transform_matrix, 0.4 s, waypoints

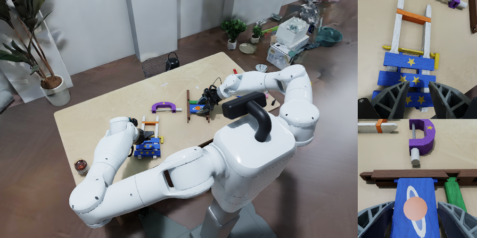R 510 -144 31, 32 64 -70, 89 -45 0, 54. L 390 220 102, 28 -41 -87, -34 -89 31, 24. Camera -277 364 1099, 56 -27 -78, -43 -90 0
right matrix: 0.318 0.893 0.320 0.510 0.623 -0.451 0.640 -0.144 0.715 -0.004 -0.699 0.031; gripper: 0.054
left matrix: 0.898 -0.337 0.282 0.390 -0.203 -0.887 -0.414 0.220 0.390 0.314 -0.866 0.102; gripper: 0.024

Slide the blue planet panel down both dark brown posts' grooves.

right matrix: 0.316 0.893 0.321 0.520 0.621 -0.450 0.641 -0.149 0.717 -0.004 -0.697 0.031; gripper: 0.050
left matrix: 0.898 -0.337 0.282 0.390 -0.203 -0.887 -0.414 0.220 0.389 0.315 -0.865 0.102
